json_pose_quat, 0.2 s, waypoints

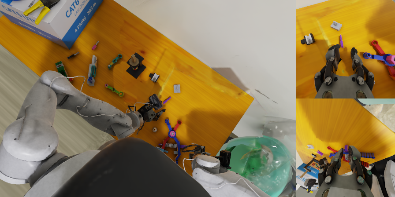R 311 -156 88, 28 8 -96, -82 -50 -28, 16. L 386 102 43, 81 -28 -51, -33 -94 -2, 31. Camera 182 20 1039, 19 16 -97, 63 -78 0
{"right": {"position": [0.311, -0.156, 0.088], "rotation": [0.102, -0.860, 0.489, -0.102], "gripper": 0.016}, "left": {"position": [0.386, 0.102, 0.043], "rotation": [0.075, 0.856, -0.152, 0.489], "gripper": 0.031}}

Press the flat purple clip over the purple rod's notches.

{"right": {"position": [0.312, -0.156, 0.088]}, "left": {"position": [0.390, 0.103, 0.042], "rotation": [0.069, 0.858, -0.125, 0.493]}}
